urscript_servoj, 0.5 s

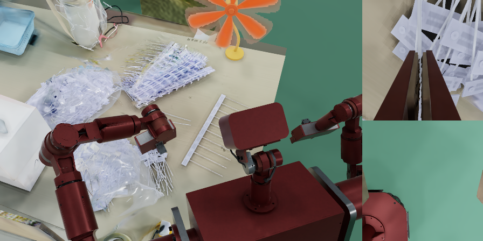R joints 144 -65 -82 -116 32 132 9, 338 -411 60, 25 2 -97, -2 -100 -3, 74. L joints -38 85 32 -88 -103 58 91, 454 140 61, 8 -5 -100, -21 98 -6, 0. Camera -138 226 1161, 52 -16 -84, -29 -96 0
servoj([2.5144, -1.1311, -1.4373, -2.0215, 0.5542, 2.3114, 0.1572]) # right
rq_move(0) # right
servoj([-0.6562, 1.4845, 0.5502, -1.5384, -1.8003, 1.0041, 1.5824]) # left
rq_move(253) # left

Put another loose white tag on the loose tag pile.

servoj([-0.6278, 1.4891, 0.5711, -1.5302, -1.7749, 0.9767, 1.5788]) # left
rq_move(255) # left
